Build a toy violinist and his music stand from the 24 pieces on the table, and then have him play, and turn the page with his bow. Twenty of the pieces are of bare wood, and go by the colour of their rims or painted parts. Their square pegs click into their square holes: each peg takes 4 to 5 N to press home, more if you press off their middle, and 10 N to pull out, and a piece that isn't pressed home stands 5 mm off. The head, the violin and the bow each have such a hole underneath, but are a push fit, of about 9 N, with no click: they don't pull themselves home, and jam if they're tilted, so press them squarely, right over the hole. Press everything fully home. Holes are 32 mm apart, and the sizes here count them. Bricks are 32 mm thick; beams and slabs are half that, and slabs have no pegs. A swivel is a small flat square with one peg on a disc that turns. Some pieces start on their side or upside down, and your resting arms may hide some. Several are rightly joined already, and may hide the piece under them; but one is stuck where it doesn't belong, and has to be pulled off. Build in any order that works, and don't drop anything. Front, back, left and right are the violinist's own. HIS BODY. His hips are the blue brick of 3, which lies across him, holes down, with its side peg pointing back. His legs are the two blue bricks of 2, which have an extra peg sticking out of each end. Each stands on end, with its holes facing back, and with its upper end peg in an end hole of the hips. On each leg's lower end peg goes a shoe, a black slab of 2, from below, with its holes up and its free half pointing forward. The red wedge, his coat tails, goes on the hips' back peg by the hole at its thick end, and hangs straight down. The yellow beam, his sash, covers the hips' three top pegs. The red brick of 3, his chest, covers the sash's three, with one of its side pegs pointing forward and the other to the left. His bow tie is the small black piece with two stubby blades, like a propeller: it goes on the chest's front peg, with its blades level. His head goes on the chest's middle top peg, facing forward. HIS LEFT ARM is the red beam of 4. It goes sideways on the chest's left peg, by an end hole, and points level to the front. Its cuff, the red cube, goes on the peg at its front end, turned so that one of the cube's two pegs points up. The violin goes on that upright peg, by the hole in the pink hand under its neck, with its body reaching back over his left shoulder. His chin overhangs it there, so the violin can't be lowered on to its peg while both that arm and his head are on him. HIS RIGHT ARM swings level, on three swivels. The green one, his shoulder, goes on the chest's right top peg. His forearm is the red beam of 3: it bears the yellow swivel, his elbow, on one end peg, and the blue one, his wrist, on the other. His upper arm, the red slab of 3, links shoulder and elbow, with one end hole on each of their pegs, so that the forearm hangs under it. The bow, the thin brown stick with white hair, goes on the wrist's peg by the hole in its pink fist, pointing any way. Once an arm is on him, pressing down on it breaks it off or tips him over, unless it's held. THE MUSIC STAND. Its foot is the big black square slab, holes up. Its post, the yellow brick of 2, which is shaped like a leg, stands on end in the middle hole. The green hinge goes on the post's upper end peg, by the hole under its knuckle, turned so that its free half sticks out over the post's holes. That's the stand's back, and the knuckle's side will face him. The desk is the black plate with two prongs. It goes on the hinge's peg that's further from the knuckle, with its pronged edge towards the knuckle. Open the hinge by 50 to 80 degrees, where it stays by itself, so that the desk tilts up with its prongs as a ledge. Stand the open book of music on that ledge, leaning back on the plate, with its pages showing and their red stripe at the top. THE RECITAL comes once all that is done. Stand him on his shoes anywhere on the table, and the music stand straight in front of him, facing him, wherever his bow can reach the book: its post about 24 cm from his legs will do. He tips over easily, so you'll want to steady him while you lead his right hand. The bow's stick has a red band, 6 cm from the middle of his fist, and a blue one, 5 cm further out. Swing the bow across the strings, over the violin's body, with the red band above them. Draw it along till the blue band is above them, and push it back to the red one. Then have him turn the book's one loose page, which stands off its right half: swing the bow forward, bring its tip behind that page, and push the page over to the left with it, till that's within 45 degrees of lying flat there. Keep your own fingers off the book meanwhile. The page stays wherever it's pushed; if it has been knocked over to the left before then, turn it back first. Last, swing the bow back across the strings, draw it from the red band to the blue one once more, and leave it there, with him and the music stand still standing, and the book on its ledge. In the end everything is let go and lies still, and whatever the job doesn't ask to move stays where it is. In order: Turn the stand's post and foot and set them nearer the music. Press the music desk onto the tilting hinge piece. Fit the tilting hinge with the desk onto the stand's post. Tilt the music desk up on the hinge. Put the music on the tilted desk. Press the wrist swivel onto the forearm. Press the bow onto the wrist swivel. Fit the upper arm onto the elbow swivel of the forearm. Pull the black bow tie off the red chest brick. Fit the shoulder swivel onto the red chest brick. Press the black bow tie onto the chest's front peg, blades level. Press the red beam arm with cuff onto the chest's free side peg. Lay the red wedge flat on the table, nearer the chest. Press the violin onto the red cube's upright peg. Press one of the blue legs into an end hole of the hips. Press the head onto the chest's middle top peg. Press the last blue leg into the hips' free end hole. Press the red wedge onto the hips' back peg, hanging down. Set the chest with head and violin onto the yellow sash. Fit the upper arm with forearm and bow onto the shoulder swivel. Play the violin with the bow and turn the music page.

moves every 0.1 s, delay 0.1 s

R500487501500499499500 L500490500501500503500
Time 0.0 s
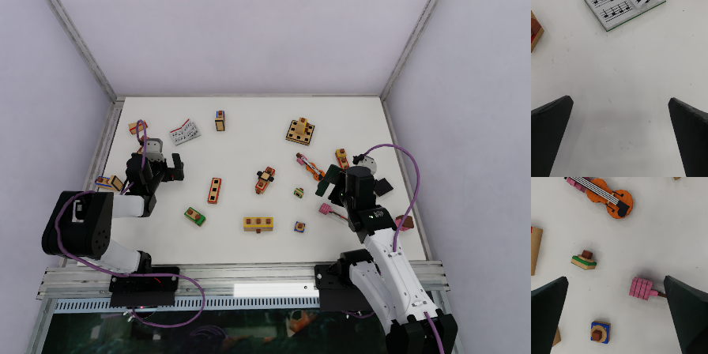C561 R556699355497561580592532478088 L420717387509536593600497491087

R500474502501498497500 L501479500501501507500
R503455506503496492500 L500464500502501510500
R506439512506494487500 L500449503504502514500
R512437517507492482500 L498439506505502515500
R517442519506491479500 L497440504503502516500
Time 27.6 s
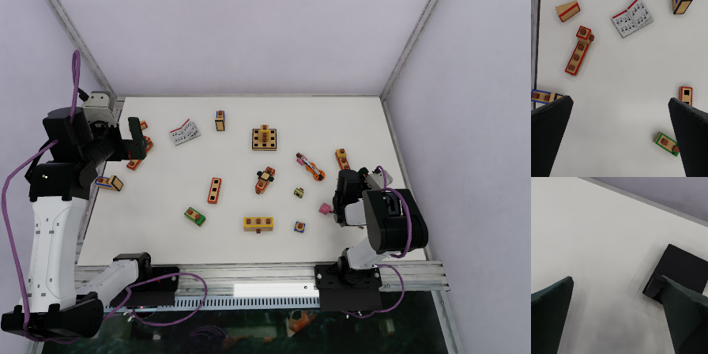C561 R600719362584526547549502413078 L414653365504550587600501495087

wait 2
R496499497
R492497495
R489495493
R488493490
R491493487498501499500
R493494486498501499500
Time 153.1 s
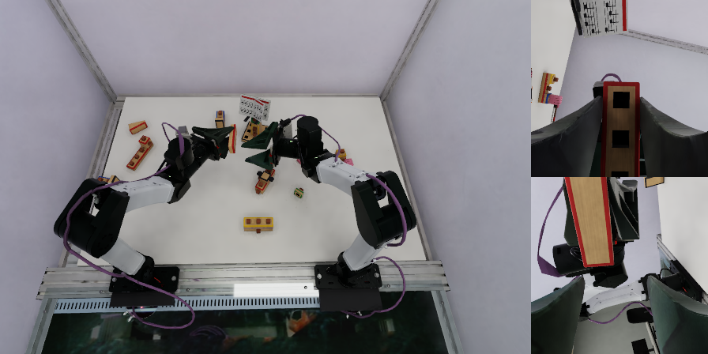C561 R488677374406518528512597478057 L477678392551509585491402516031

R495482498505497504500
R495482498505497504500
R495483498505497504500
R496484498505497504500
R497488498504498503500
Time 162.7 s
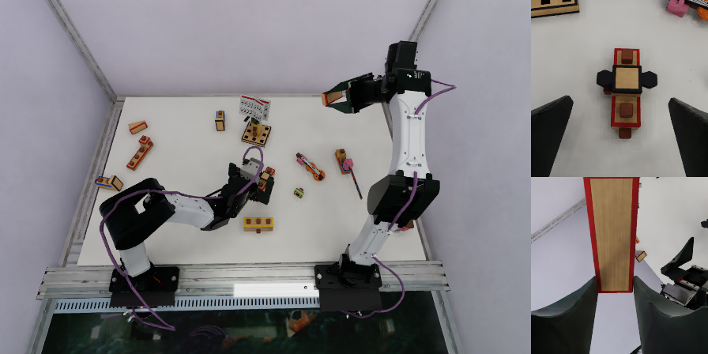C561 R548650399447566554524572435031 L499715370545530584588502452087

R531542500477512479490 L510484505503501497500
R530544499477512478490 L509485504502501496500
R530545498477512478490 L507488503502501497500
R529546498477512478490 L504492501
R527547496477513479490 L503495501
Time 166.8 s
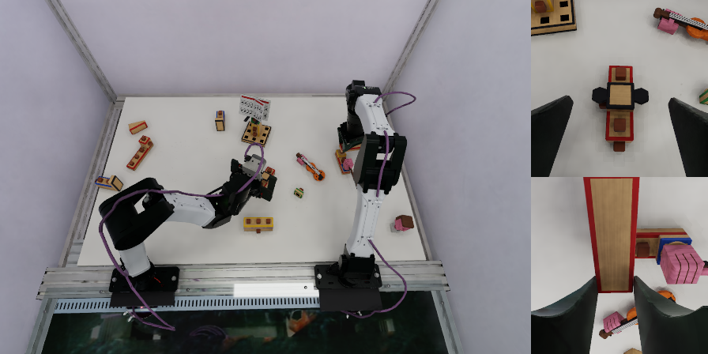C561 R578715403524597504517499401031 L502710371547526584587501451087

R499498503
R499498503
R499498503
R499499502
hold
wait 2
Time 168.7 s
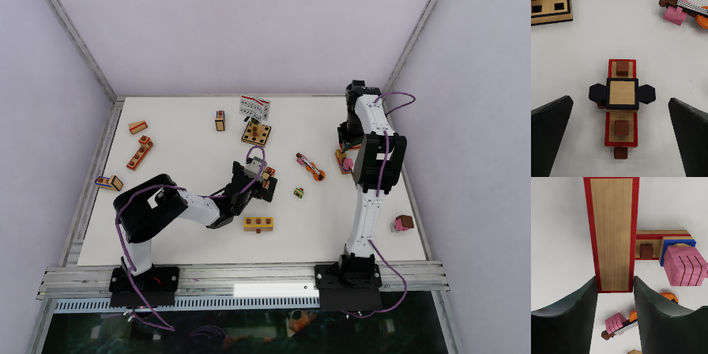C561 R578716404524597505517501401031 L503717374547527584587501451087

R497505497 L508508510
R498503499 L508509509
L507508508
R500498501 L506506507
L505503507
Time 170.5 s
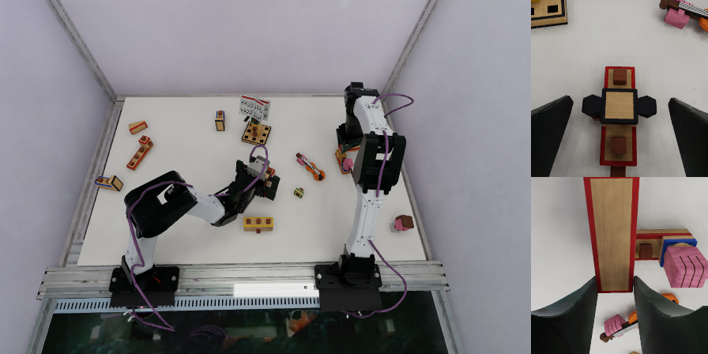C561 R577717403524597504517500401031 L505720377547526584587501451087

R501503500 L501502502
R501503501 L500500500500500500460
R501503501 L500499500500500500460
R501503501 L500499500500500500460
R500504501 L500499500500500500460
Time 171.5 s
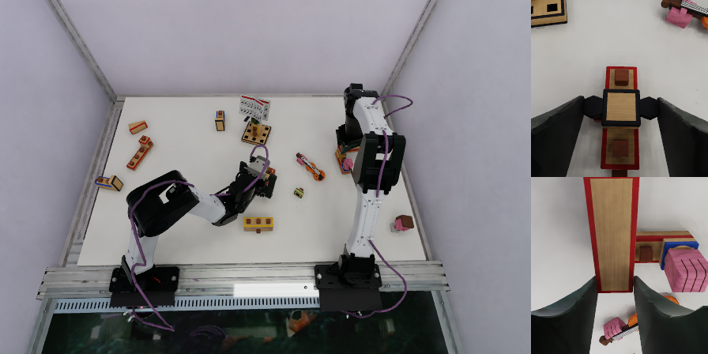C561 R577718403524597504517500401031 L505721377547527584587501451063

R500506500
R500505500
R500504500
R500503500
R500503500
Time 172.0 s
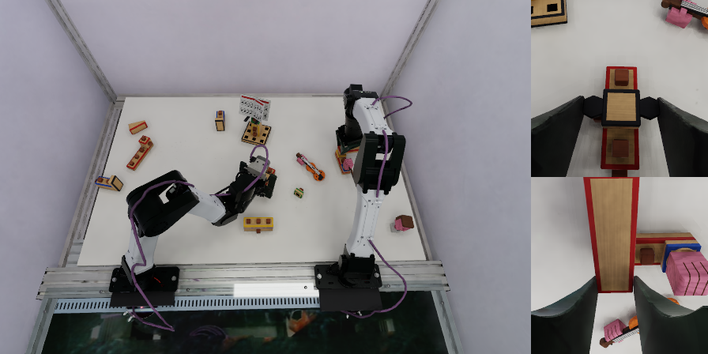C561 R577719403524597505517501401031 L505721377547527584587501451063

R500503500
R500503500
R500503500
R500503500
R500503500
R500503500
R500503500
R500503500
R500503500
R500503500
R500504500
R500506500
R500508500
R499515496497500501490
R498522492494500501490
R497527489492500502490
R497533485490500502490
R497530485490500502490
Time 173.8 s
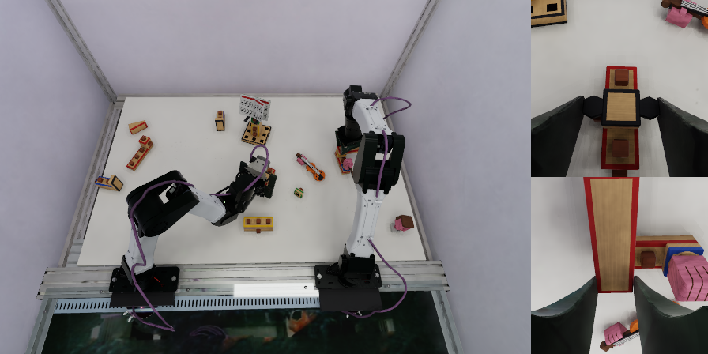C561 R577721403524597505517501401031 L505721377547527584587501451063

R497527485491500502490
R498519490494500502490
R499511494496500501490
R499505497498500501490
R499500499500500500490
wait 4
R501500499500500500524 L501495498
R501500499500500500524 L502490497
R501500499500500500523 L502484497
L502478498
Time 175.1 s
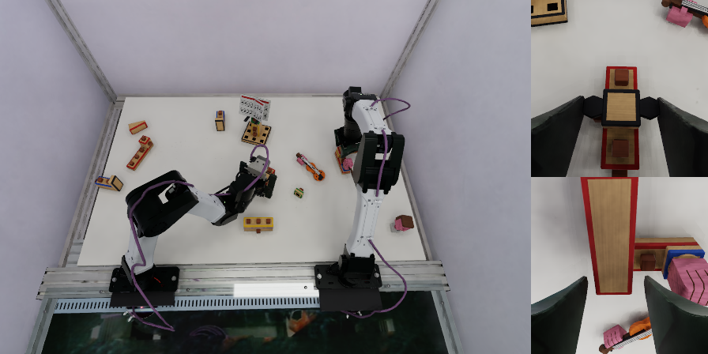C561 R577722403524597504517500401052 L505721377547528584587501451063

R500497501 L503472499
R500497501 L502471499
R499493501 L497466499503502502490
R498490501 L490461500505502506490
R498490501 L491470500505502506490
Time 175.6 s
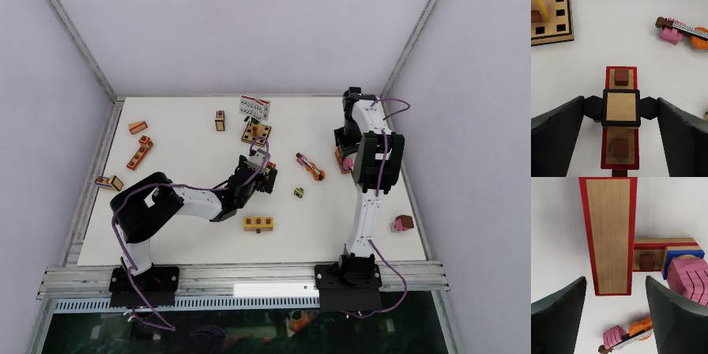C561 R577722403524597504517500401054 L505710377547526584587502451063

R498485502 L482474500509504510490
R498480502 L473481500511506515490
R498475502 L462490499514508520490
R498473501 L455495496515509522490
R494470496501498502500 L456501495516510523490
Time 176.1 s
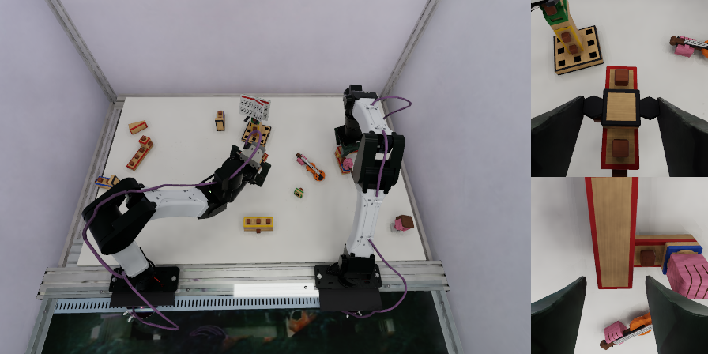C561 R577719404524597505517500401054 L496698379548521585583519448063

R490468490502496504500 L460503495517511523490
R488469488504494507500 L464501495519511522490
R488470487507491510500 L466498495520511521490
R487475486508489512500 L469495496520512520490
R485482489510487513500 L471493496520512520490
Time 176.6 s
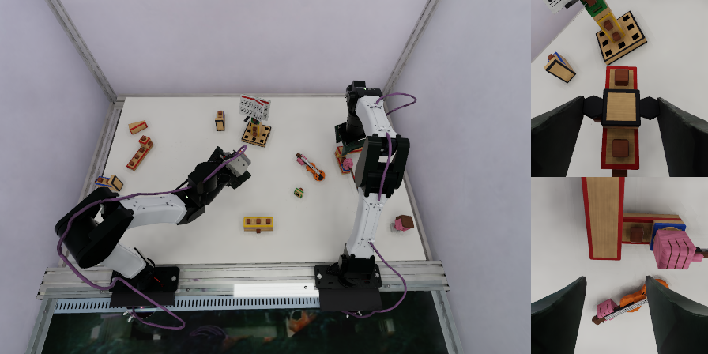C561 R574712400518598507522503402054 L479698378550520584569550447063

R485486492512485514500 L475492496521512520490
R484487494514484515500 L477493495521512521490
R482485495517481515500 L481494495520512521490
R480483497520479515500 L483493495520512521490
R479483498521478514500 L487491496520511521490
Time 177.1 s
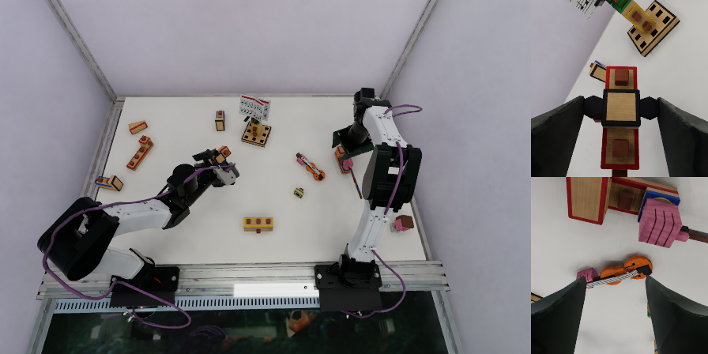C561 R569710392500599517536516408054 L468695379555515582548575454063

R479482500522477513500 L490490495520512521490
R479483502523476511500 L495491495520511522490
R479484502524476510500 L498491496519511522490
R479484501524476509500 L506493495518511521490
R479484502525476508500 L512495496517510521490
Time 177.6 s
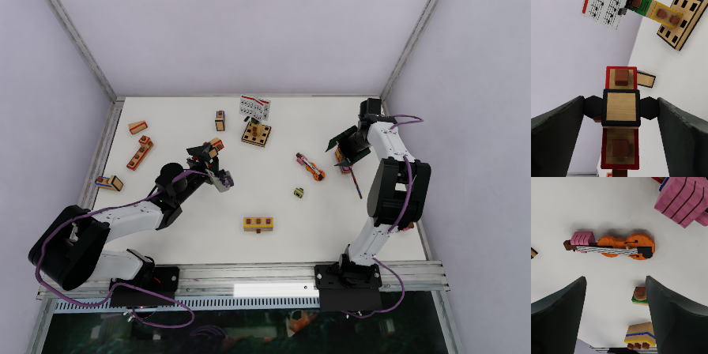C561 R562708388481592533553538425054 L463688380560511579523593470063

R480483503526476507500 L519498497515509519490
R479483503526475506500 L524499500513508517490
R482483505524478505500 L521501501509506512490
R484484507522481504500 L516502501506504507490
R485485507519484504500 L508503500503502504490
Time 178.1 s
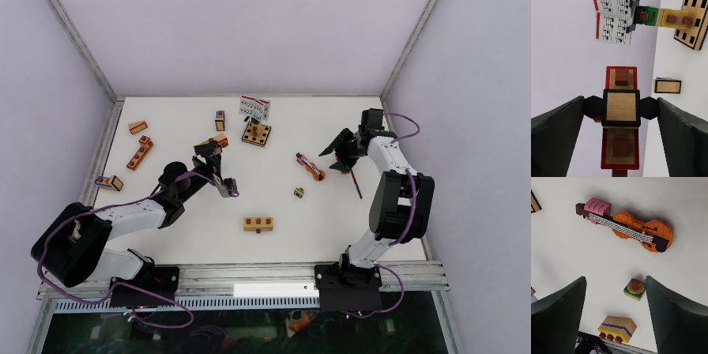C561 R556706385464582545566556450054 L468686380565511576502599484063

R486486505518485503500 L506503500
R483485503520483503500 L506504500
R480484502523480503500 L506504500
R478483501525477502500 L505503500
R478482503527476502500 L504500500
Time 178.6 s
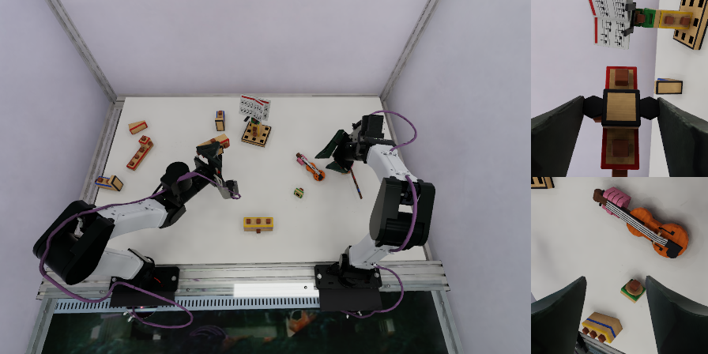C561 R552705383455574551571564471054 L469687380565513575498599485063

R476482503528475501500 L502496501
R475482502528475501500 L501495501
R475482502529475501500 L500497501
R475481502530475501500
R476481503530475500500
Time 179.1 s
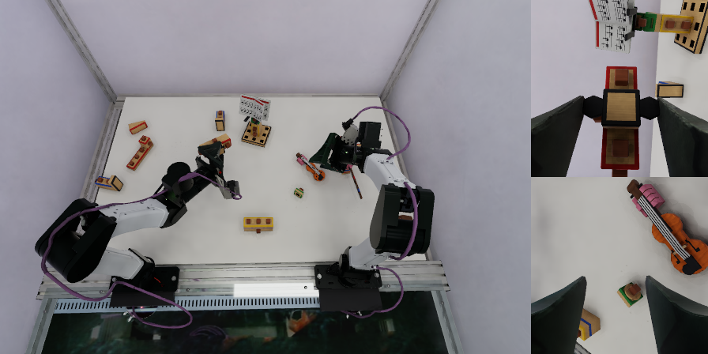C561 R546704382442561554574567504054 L470687380566511574499599486063

R475481503530475500500
R475480503531476499500 L499502500
R475481502531476499500 L499502500
R475481501531476499500
R476480502531476499500
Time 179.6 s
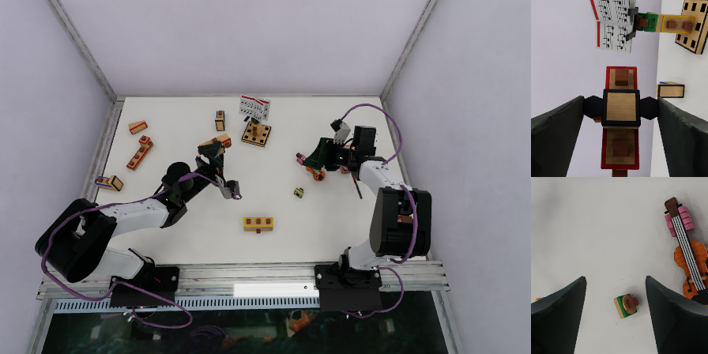C561 R539702381430548553571559539054 L470687380566511574499599486063

R476480501531477499500
R476481501531477499500
R475483500531477499500
R475483500531478499500
R475484500531478499500
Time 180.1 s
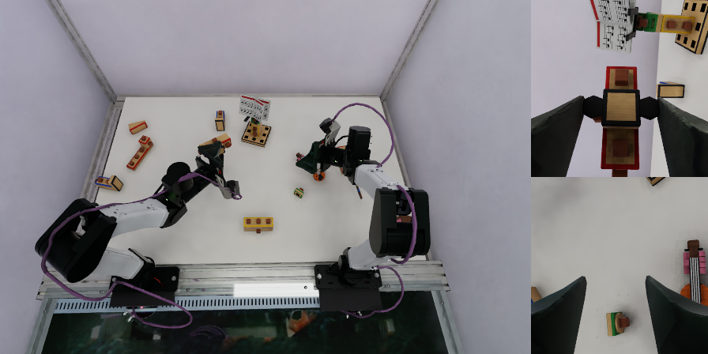C561 R532699381420536549560541569054 L470687380566511574499599486063

R476486500530478499500
R476487501530479499500
R476490501530479499500
R476492500529480499500
R476492500529480499500
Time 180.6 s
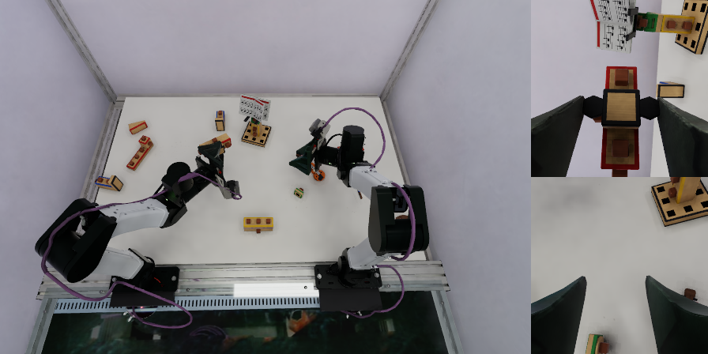C561 R525696381412524541545514588054 L470687380566511574499599486063

R476491500530480499500
R476491499530481499500
R476491500530481500500
R476490500530482500500
R476491501530482500500
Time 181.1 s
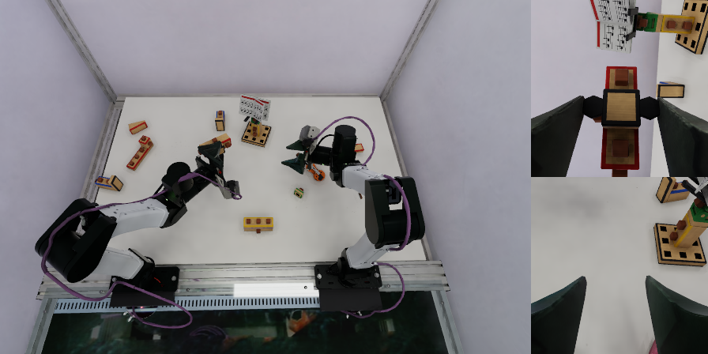C561 R518694382406516530527485595054 L470687380566511574499599486063

R475490501531483500500
R475488502532483501500
R475486504533483501500
R475485506533484502500
R475483507534484502500
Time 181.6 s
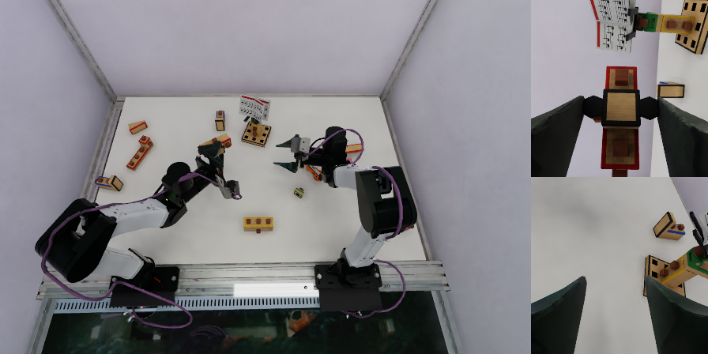C561 R510695382402510518511457589054 L470687380566511574499599486063

R474482507534485503500
R474483506534485503500
R473483506534486503500
R473484507534486503500
R473485507533487503500
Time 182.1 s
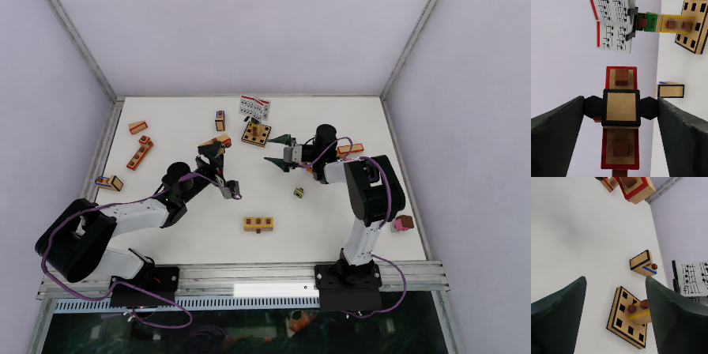C561 R502692384400505506501429570054 L470687380566511574499599486063

R473486507533488504500
R472488506532488504500
R471489505532488505500
R469489505532488505500
R470489504530489506500
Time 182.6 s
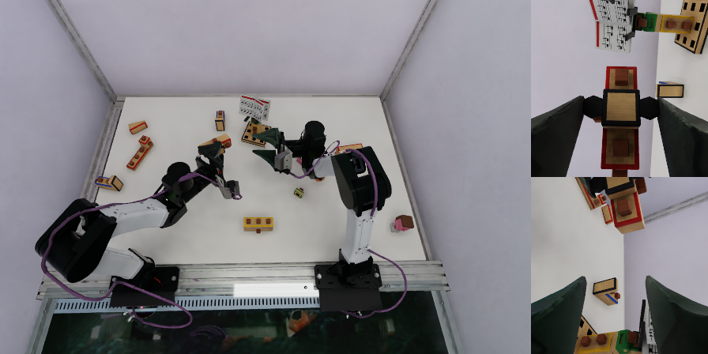C561 R492690387400501494497409541054 L470687380566511574499599486063

R477491502524492505500
R481493501517493504500
R484494500511494502500
R483494501508494502500
R484496500506494501500
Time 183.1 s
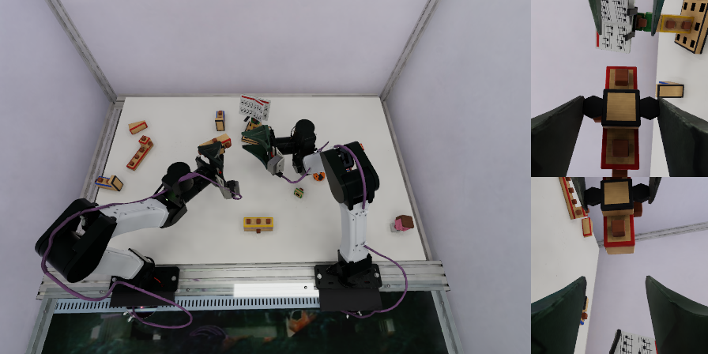C561 R485687388401499487499402519054 L470687380566511574499599486064

R485501499503495500500
R486502499502495500500
R487502500501496500500
R487503501501496500500
R490504501500496500500
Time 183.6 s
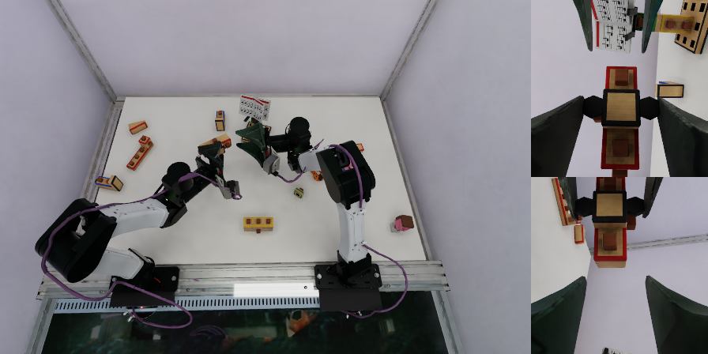C561 R480686388402498483499401514054 L470687380566511574499599486064

R492504501500497500500
R495503501
R495502500
R496502500
R496501500
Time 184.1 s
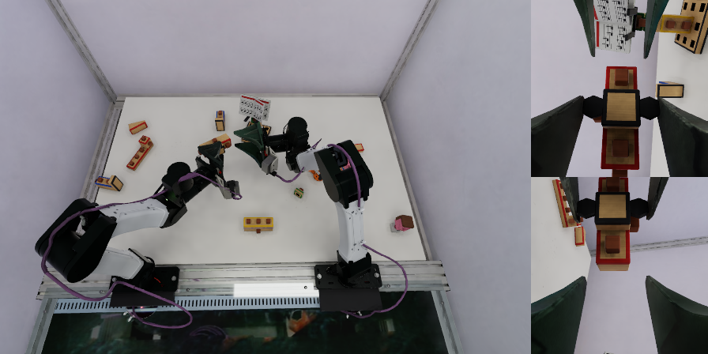C561 R479687388402498482499401514054 L470687380566511574499599486064

R496501500
R497501499
hold
hold
hold
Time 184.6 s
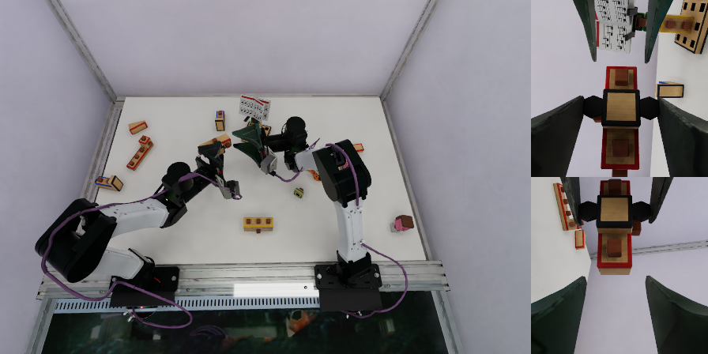C561 R478687388402498480499401513054 L470687380566511574499599486064

hold
hold
R493500499
R486501498499501500500
R481501497
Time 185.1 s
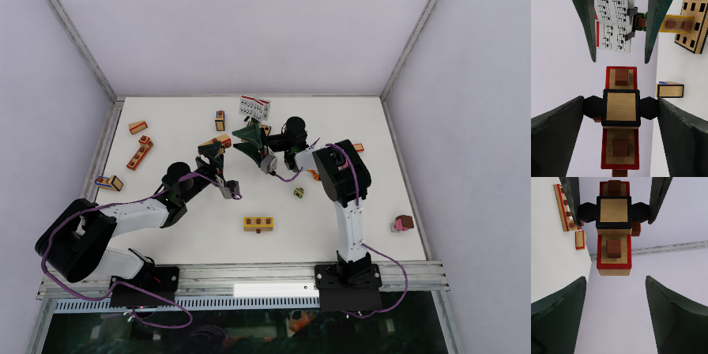C561 R478687387402498479499401513054 L470687380566511574499599486064

R480502499
R484503502498504499500
R491503506499505499500
R493503506499505499500
R493501506500504500500
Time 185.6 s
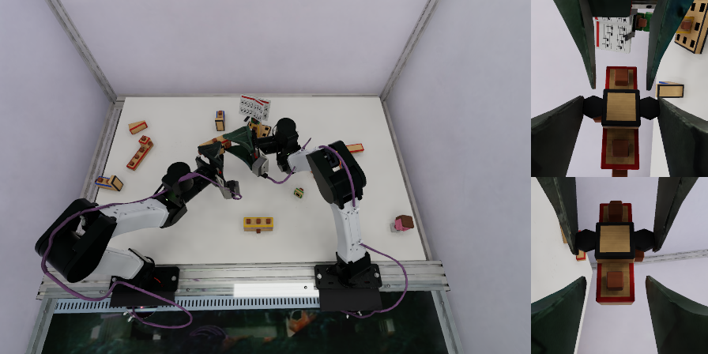C561 R471687385403498477498401515054 L470687380566511574499599486064

R491500505500504500500
R490500504500504500500
R490502504500504500500
R493502505500504500500
R497503506500504500500
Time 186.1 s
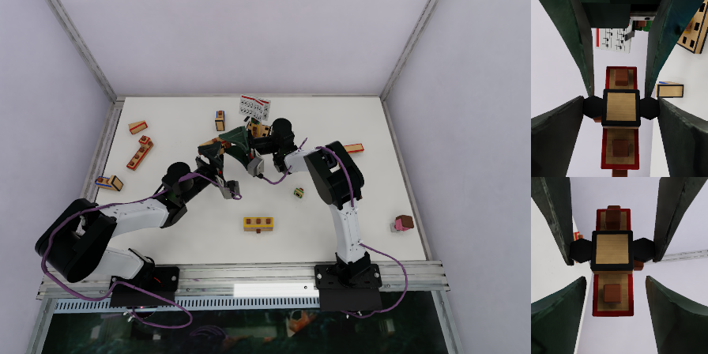C561 R468686384403498478499401515054 L470687380566511574499599486064

R499503506500503499500
R500502506500503499500
R500501505500503500500
R500501505501503500500
R501501504
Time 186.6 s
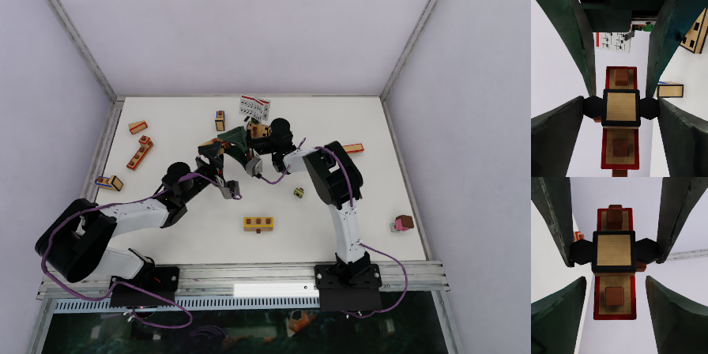C561 R467687385402498479498401515054 L470687380566511574499599486064

R501501503
R501501502
hold
hold
hold
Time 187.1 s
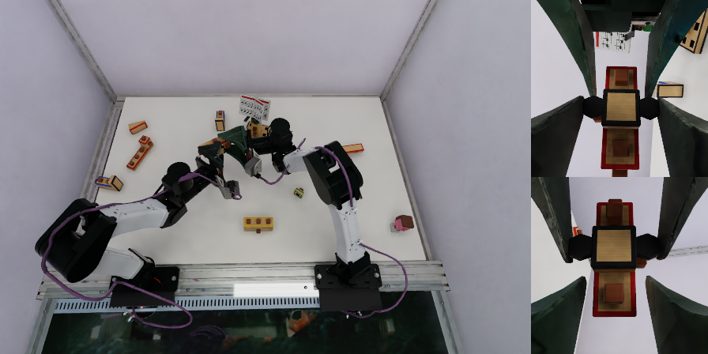C561 R467687386402498481499401514054 L470687380566511574499599486064

hold
R501501500499500500460
R502500501499500500460
R502500500499500500460
R501501500499500500470
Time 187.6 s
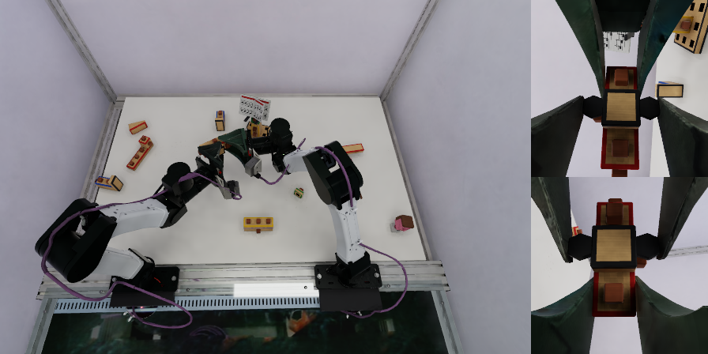C561 R467687386402498481499401514031 L470687380566511574499599486064

R501501499499500500470
R501500499499500500470
R502501507499504500490 L508499494500505499490
R504502515498508500490 L516498488500509499490
R505503523497512500490 L523497483500513498490
R507503531497516500490 L530496477500518498490
R509505538496520500490 L536495471500522497490
R512505546496524500490 L543494464500527497490
R514506553495528500490 L549493457500531496490
R516507561494533500490 L556492451500535496490
R516507560494532500490 L555492451500535496490
R516507560495532500490 L554492452500535496490
R513502539497520500490 L532492468500522496490
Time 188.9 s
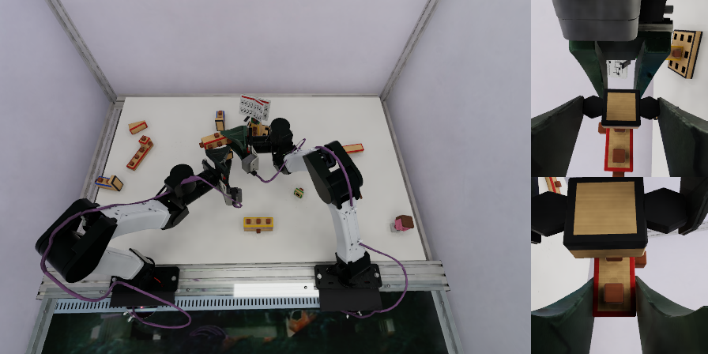C561 R469689394400499497500402518031 L480687373579511561497599486064

R505495519500509501490 L510493487500510497490
R497491504502500501490 L500493497501501497490
R493489496503495502490 L494494502501496498490
R489490489504490502490 L488495507501491499490
R486492482504486501490 L483498511500487500490
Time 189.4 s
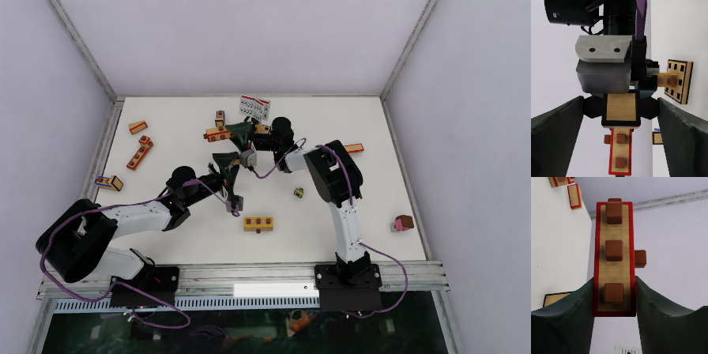C561 R470690400400500507502402520031 L483686370583510554497599486064

R486493478504484501490 L480498514500485500490
R487493475504484501490 L479499514499484501490
R488493475504484501490 L480500513499486501490
R491494479503487501490 L484500510499489501490
R493494482503488501490 L486502509499490501490
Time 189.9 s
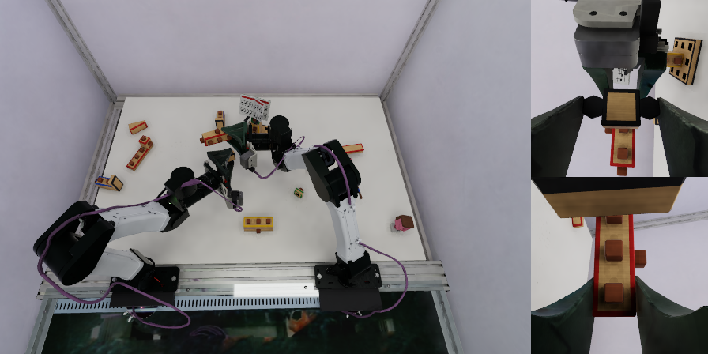C561 R468690396400499496500402518031 L478686373576509564499599487064

R494494483503490501490 L487503507498491501490
R494493483503489501490 L487504507498491501490
R493493483503489501490 L486504508498491501490
R493493483504489501490 L486503508498491501490
R493494484503490501490 L487503507498492501490
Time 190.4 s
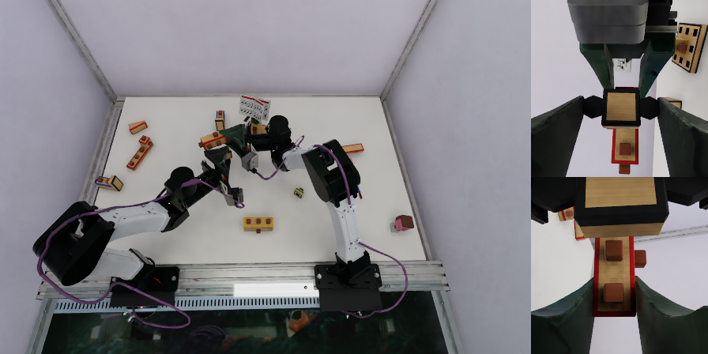C561 R467689393401499489499402517031 L475686375571510570499599487064

R495496486503492501490 L489503505498493501490
R495496489503493501490 L491503504499495501490
R496496491503494501490 L493502503499496500490
R497496491503495501490 L494502502499496500490
R497495492503495501490 L494501503499496500490
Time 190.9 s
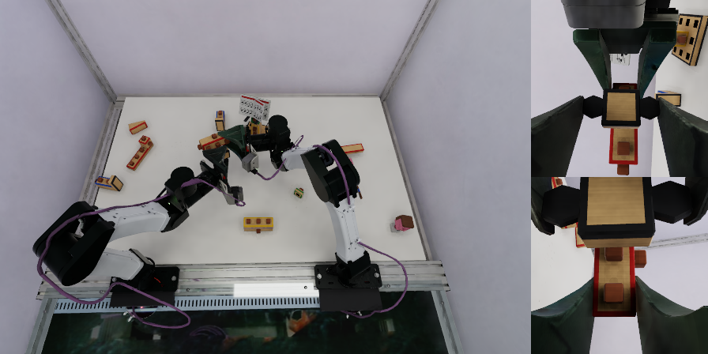C561 R466689391401499485498401517031 L474686376568511572499599487064

R497495493503496501490 L495501502499497500490
R498496495502497501490 L497501501
R499497497
hold
hold
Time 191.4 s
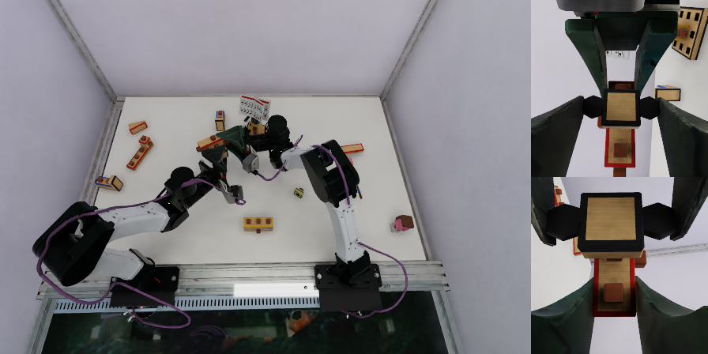C561 R465688389402499481499401514031 L473687376566511574499599486064

hold
hold
R505501503 L495499496
R510501505 L489498492
R515502505 L484497485
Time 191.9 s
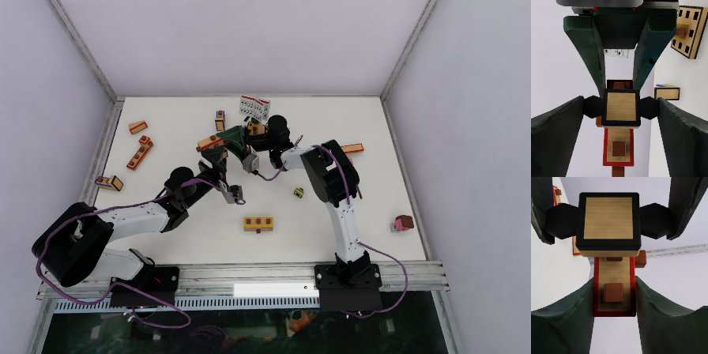C561 R465687389402498481499401514031 L471687376566512574499599486064

R518502505 L483497481
R526503507496506500490 L484501481497501498490
R531505508492510500490 L483506483493502497490
R534507506486514500490 L483514492486503494490
R534500508483517502490 L483521499482504491490
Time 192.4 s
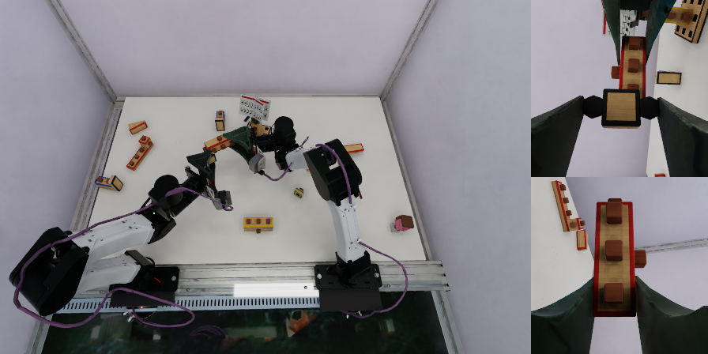C561 R471691390401499483498402518031 L463684370564509576503599486064

R532493507481518502490 L486528507478505489490
R529489506480518502490 L490534510475507488490
R526491503478516501490 L495536512474509486490
R524495500476515499490 L497533514474509485490
R522502498474513498490 L500525515476510483490
